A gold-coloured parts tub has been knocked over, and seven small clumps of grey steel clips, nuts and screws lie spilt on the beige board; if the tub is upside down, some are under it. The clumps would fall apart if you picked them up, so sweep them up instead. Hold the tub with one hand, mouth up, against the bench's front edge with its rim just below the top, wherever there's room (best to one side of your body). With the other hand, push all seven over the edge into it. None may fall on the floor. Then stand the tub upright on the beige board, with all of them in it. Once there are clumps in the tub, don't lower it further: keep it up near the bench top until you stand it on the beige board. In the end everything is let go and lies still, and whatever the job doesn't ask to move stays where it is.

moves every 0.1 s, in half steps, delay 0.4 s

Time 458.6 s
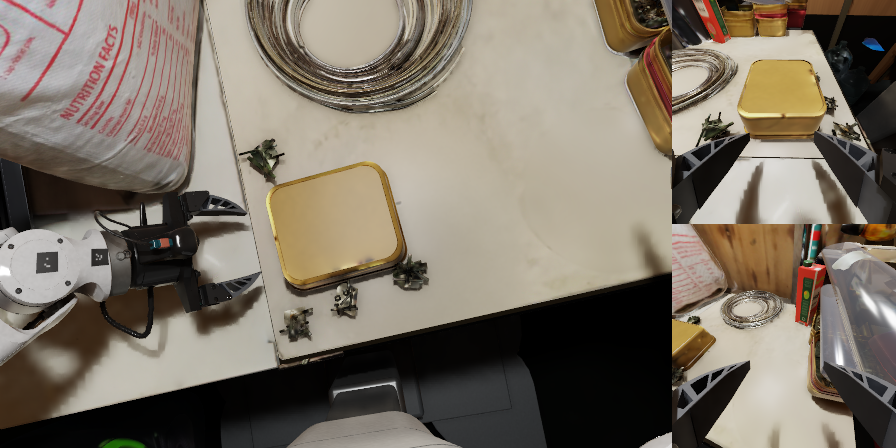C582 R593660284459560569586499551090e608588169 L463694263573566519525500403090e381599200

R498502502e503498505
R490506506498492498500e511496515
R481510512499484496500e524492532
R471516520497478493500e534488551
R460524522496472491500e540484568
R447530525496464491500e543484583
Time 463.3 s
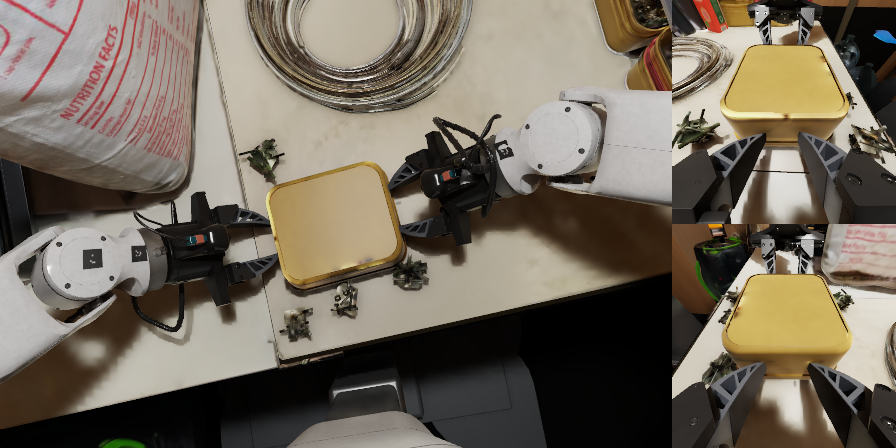C582 R511703276428566482475500597050e601599260 L469703266572567520527500404049e384607205

R490464500 L514462503
R490462500 L514460501
R490460500 L512460501
R488468499 L512466501
R488480499 L512480501
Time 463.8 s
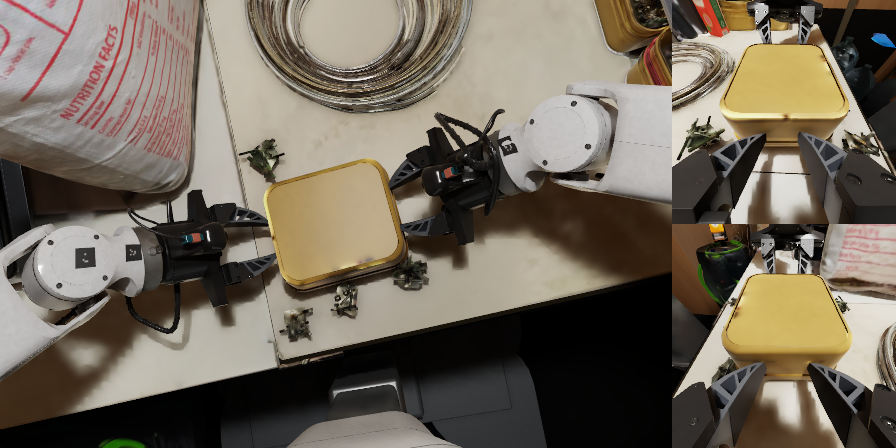C582 R511698276428567482475500597050e603596259 L469698265571567520527500404049e383604203

R490490500 L514488501
R490492498 L515490499
R490490498 L515490499
R490490498 L515490499
R490492500 L515490499
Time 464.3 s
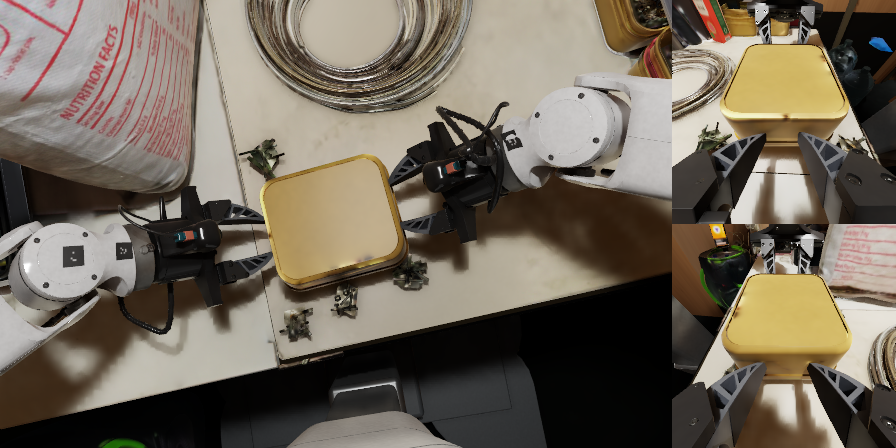C582 R511693276428567482475500597050e605594257 L469693265571567520527500404049e382601201

R490492500 L515490499
R490492500 L515490499
R490492500 L515490499
R490492500 L515490499
R490492500 L515490499
R490492500 L515490499
R490492500 L515490499
R494484490509498506500 L516482491512504492500
R496478483517500508500 L516474483521504490500
R496472470519500508500 L514476472523504491500
R495480478511500507500 L513484478514504493500
R495482478513500507500 L515486479516504491500
R497480479523500509500 L515480479525506489500
R496480470517500508500 L514486472518506492500
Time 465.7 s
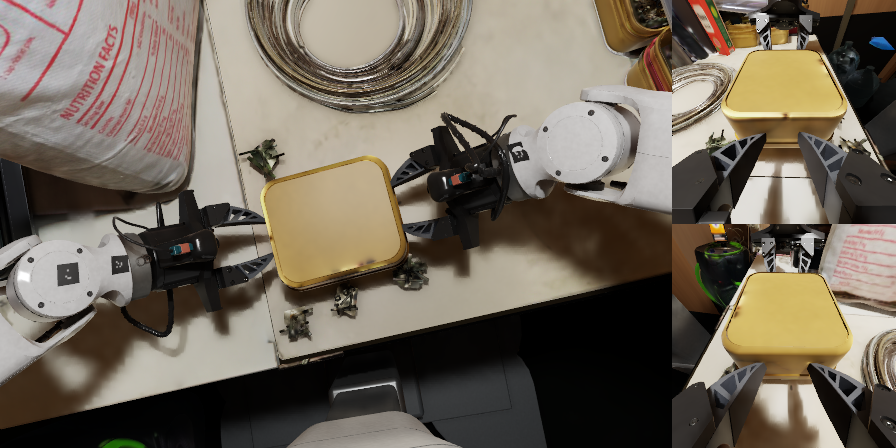C582 R511691275426566488476491597050e608593254 L469690265574563526525509404049e381600199

R496478472519500508500 L513484476523506491500
R497478475526500510500 L515478477531508489500
R495484476517500508500 L513488478518506492500
R493482476517500508500 L513490478518506492500
R495478478527500508500 L515482481531508489500
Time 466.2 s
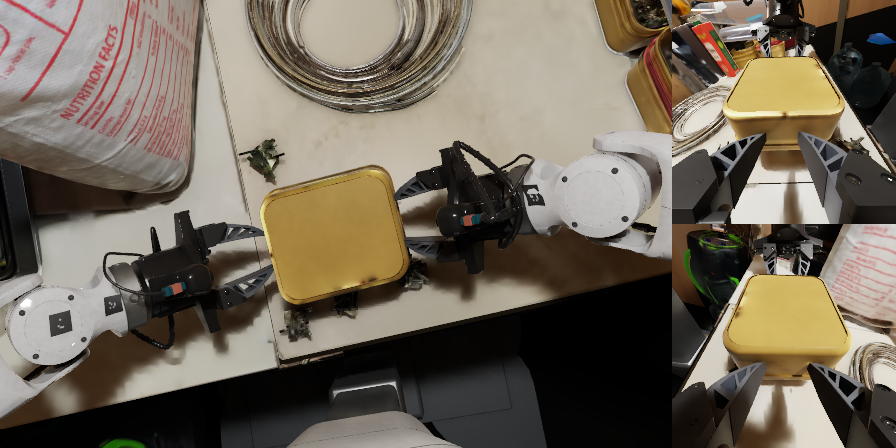C582 R512687270423564499477474594050e613591246 L470687261578553534523526406049e380597194

R497480469528500510500 L514484472533512489500
R496480472528500510500 L513486476533512489500
R497482477529500508500 L515486481533512491500
R497484479529500508500 L514488483533512491500
R495486485530500511500 L515488489534512495500
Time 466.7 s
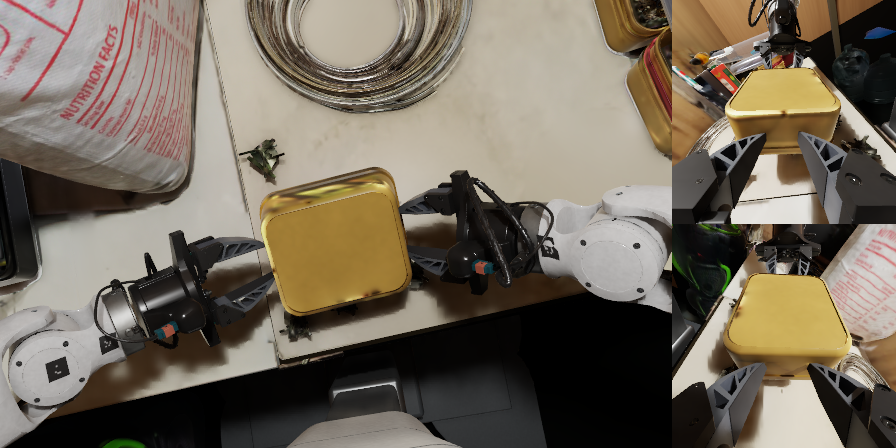C582 R513684267420558514480452585050e617590238 L471683257583538541520549415049e380598192

R494488490532498511500 L513490495535510498500
R493492492535498510500 L513490495535510500500
R493494492535498510500 L512492494535510500500
R492496490530492511500 L511494496535510500500
R492498490528486512500 L511496498533510501500
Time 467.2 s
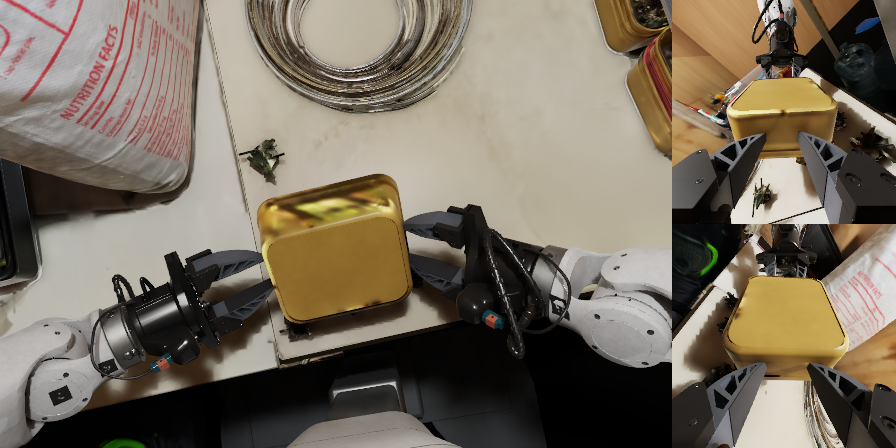C582 R513680264416546530485428567050e618590235 L471680254588521542515573433049e381602192

R493500494529482515500 L513496499531510501500
R493502494529480517500 L513498499531510501500
R493504494528478514500 L513500499531510501500
R493504494528476512500 L511500498530510503500
R492506498528476512500 L513500499530510503500
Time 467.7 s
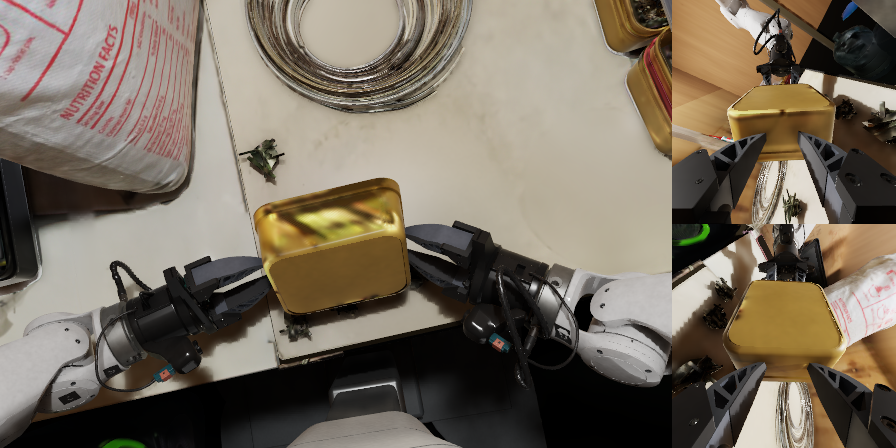C582 R513679263411527537490410542050e615596240 L471679254591510540509591458049e383606194

R492506498530476513500 L512502501530510503500
R492508498530476511500 L512504503532510503500
R492508500531476509500 L510504502532510505500
R492504500531476507500 L510500502530510505500
R492500500532476505500 L510494502530510505500
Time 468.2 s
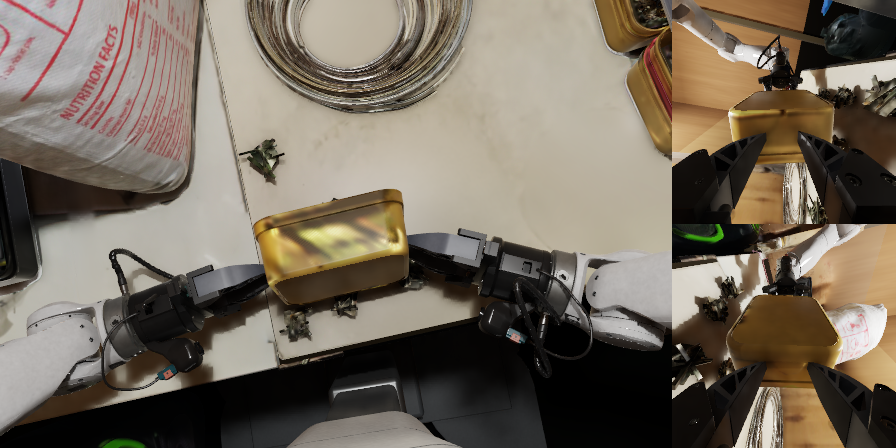C582 R513680263403507524496401515050e609603247 L471680253594503535502599484049e385611196

R491498502532478505500 L512494503532510505500
R491496504532478505500 L512494503532510505500
R491498502532478503500 L512494503529508507500
R491496504534478504500 L511492505529508507500
R491496504534478502500 L510492502531510507500
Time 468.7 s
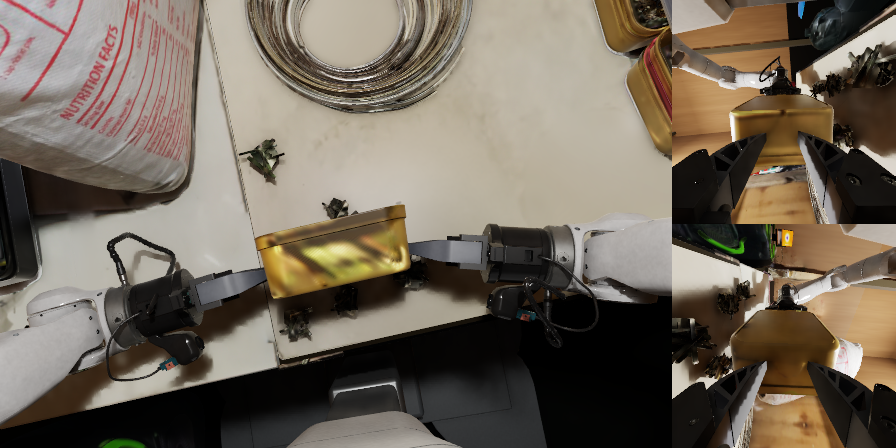C582 R513681262400498504502401488050e603608253 L471682253596501527496599512049e387614199

R491496504534480502500 L510492502531510507500
R493496505533480499500 L512494503531510509500
R493498503533480497500 L511494505529508508500
R493498505533482497500 L511494505529508508500
R491498502533482497500 L510494502531508509500
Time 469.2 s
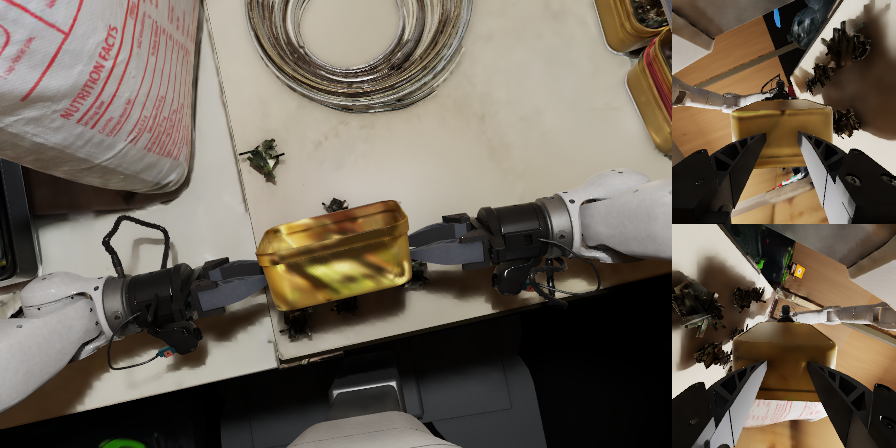C582 R513681262401498484508408461050e599609257 L471682253598502521490591539049e387614201

R491500502534482495500 L509496504531508509500
R491500502534484493500e505478503 L510498502530508511500
R503500503534486493500e515474497 L519498506530508511500
R513498507536490494500 L528498510530508511500
R519498508530494494500 L534498514525508508500
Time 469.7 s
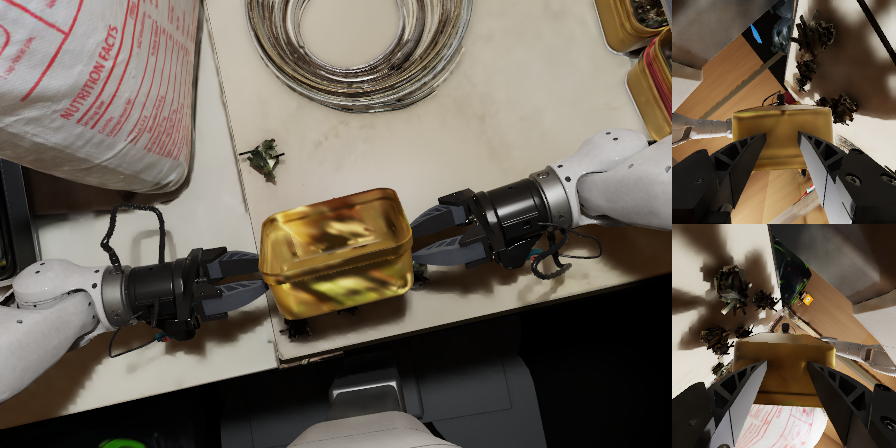C582 R513682262406510468514424437050e598605260 L471683253599508515485576563049e387613202

R521498505522498495500 L538496513520510504500
R523500505519498496500 L540498513518510504500
R519498506517498498500 L534496512516508503500
R520498504513500497500 L535496510512508509500
R520498504513500497500 L537496508510510512500
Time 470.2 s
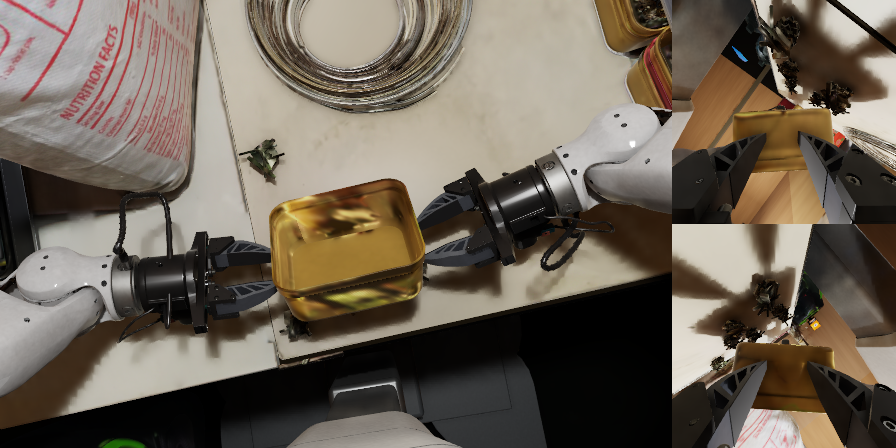C582 R517684263411527464516443419050e601598260 L475684254598516511482557580049e387612203

R521498505513500497500 L538494513511512513500
R515496505511502498500 L530494511508510510500
R516498503511502498500 L533492509508510510500
R520498502513500497500 L535496510510512512500
R523498505515502495500 L538494513511514513500
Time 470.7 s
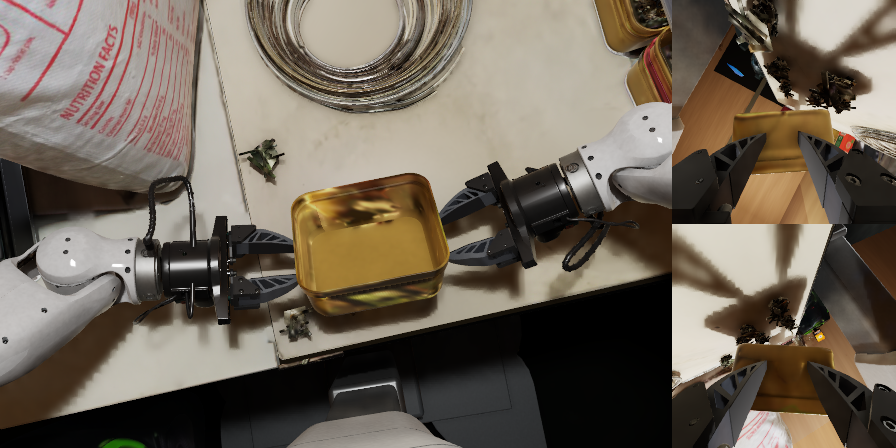C582 R524685264413536467514454412050e606594256 L481686257597525505484546587049e387613207

R516498503511502498500 L531494509510510508500
R516498503509502498500 L533492507510508508500
R520500504511502496500 L535498508510510512500
R523500505512502494500 L539494511510510512500
R521500505511502496500 L537494510510510510500
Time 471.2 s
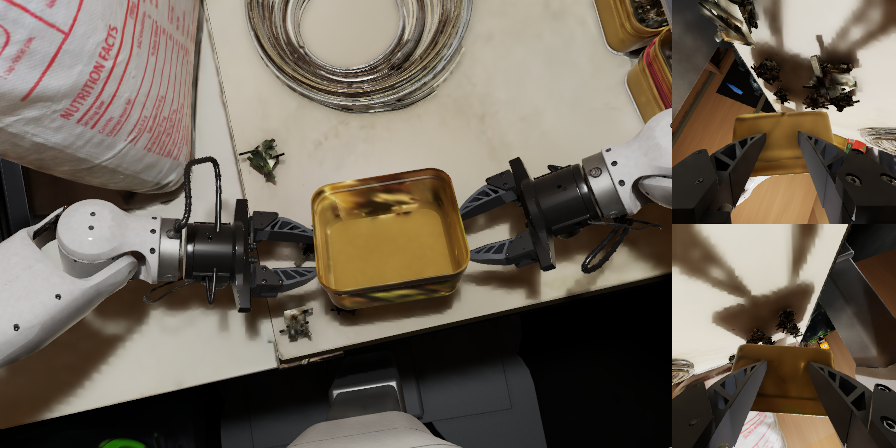C582 R530686264414543472512463408050e610591251 L487687259593536499487537592049e388612211

R521498505511502496500 L537494508510510510500
R521500505511504496500 L539496509510510510500
R523500505512504494500 L539496509511510513500
R523500505512504494500 L539496509511510513500
R511498505508502500500 L528492504507506506500
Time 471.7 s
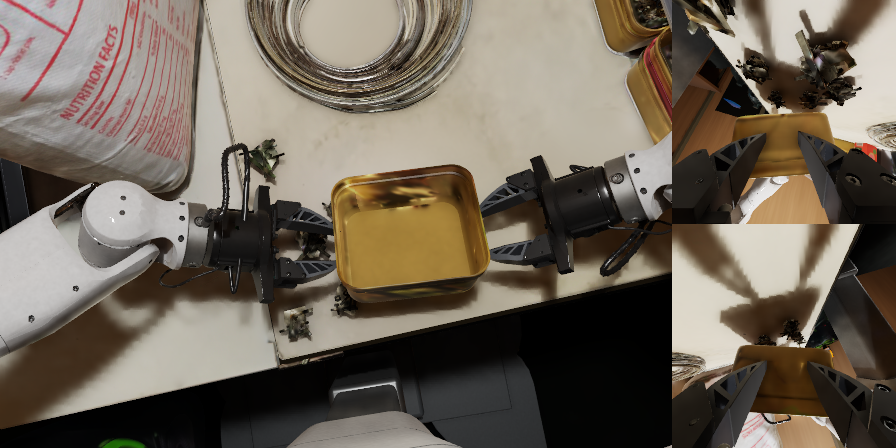C582 R536687265416550477509471405050e614589246 L493688262588548495489529595049e390612216

R511498505506502499500 L528492504505506503500
R518498504507502497500 L534496505507508506500
R523500505509504496500 L539496509508508508500
R523500505509504496500 L539496507508508508500
R523498505509504498500 L539496507508508508500
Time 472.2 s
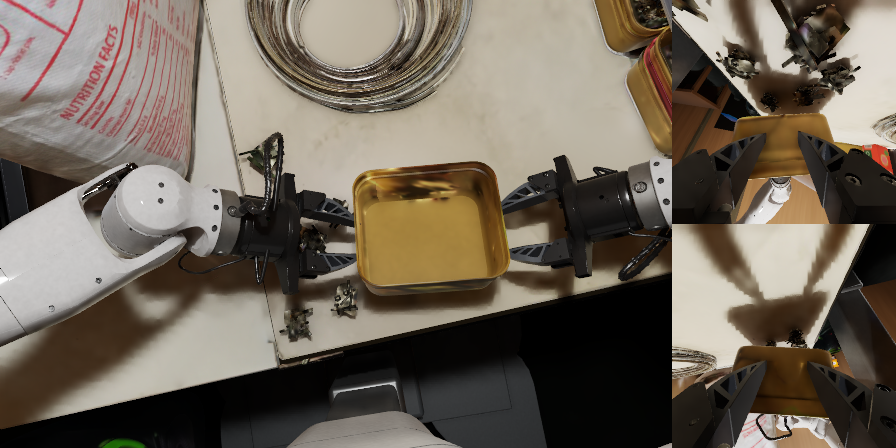C582 R542688266418555483506479402050e617587240 L499689264582558494492521598049e392613222

R515498505506504499500 L532494505505506505500
R515498505506504499500 L530494505505506503500
R519498506507504497500 L534496505507508506500
R521498507507504497500 L538498506507508508500
R523498509507504497500 L538496506507508506500
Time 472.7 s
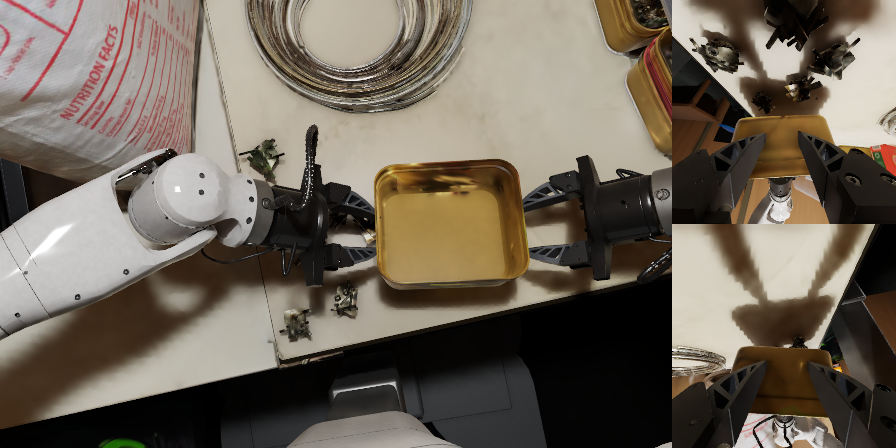C582 R548689267420559489502485401050e619586234 L505690266576565494496514599049e397614228

R523498509509504498500 L539496507507508506500
R523498509509504498500 L539496507507506506500
R517496508507504497500 L534496505505506503500
R516494510506504499500 L532496505505506503500
R518496510506504499500 L534496505505506503500
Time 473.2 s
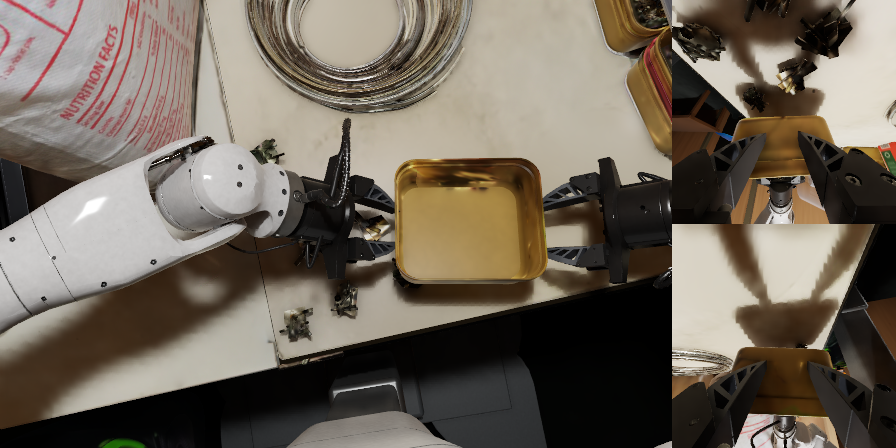C582 R554690267422563494499490401050e621586229 L511690268571570493500509600049e401614234

R523498509506504499500 L538494506503506503500
R523496509506504499500 L539496507503506503500
R523496509504504499500 L539496507505508503500
R523496509504504499500 L539496507505508503500
R519496508504504499500 L534494504504506501500
